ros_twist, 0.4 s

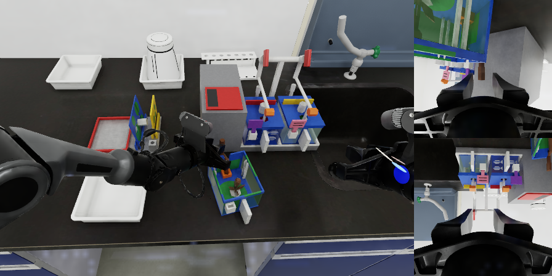R 253 -289 276, 84 4 -55, -5 100 -1, 30. L 405 -46 111, 66 -62 -43, 64 76 -12, 32. Camera 2 -3 604, 66 -3 -75, -2 -100 3

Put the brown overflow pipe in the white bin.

right_twist: {linear: {x: 0.000, y: 0.000, z: 0.000}, angular: {x: 0.00, y: 0.00, z: 0.00}}
right_gripper: {position: 0.030}
left_twist: {linear: {x: 0.042, y: -0.040, z: -0.025}, angular: {x: 0.01, y: 0.01, z: 0.02}}
left_gripper: {position: 0.032}
